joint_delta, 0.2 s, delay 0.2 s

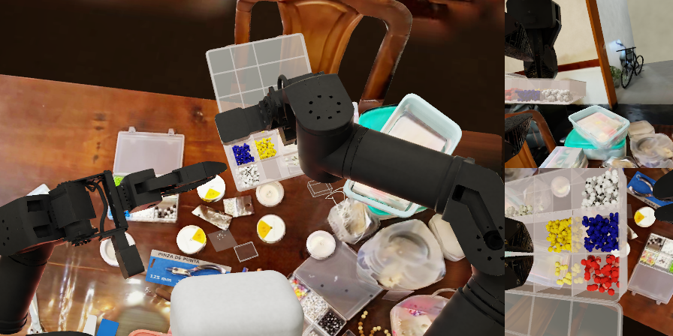R joints 52 -154 -70 -105 -39 45 62, 493 -38 389, 21 9 -97, 88 41 23, 2. L joints -5 37 8 -133 -27 -38 -54, 390 68 421, 47 -84 -27, 8 35 -93, 60. Camera -29 -44 1565, 35 4 -93, 12 -99 0

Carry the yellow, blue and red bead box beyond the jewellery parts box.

R499501496500499501501498 L500501500500500501501501
